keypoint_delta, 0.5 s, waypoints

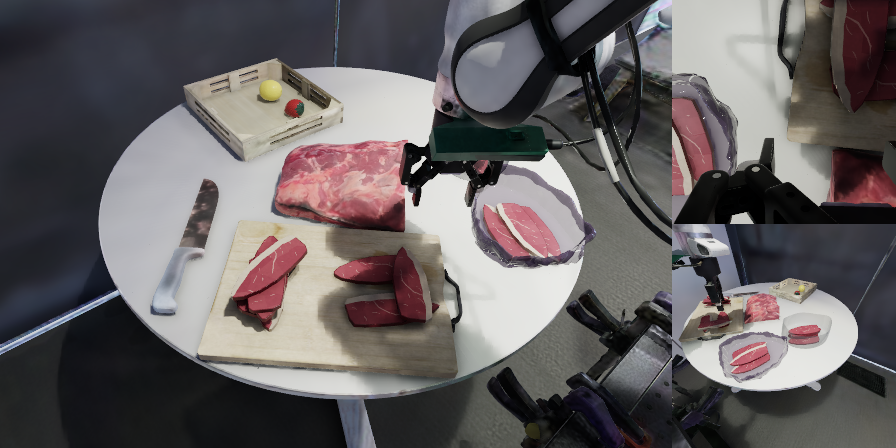R 181 462 510, 1 100 -4, -100 1 -3, 80. Camera 606, 2 71 70, 100 -3 0

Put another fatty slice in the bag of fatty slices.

R470515434491501510500498510
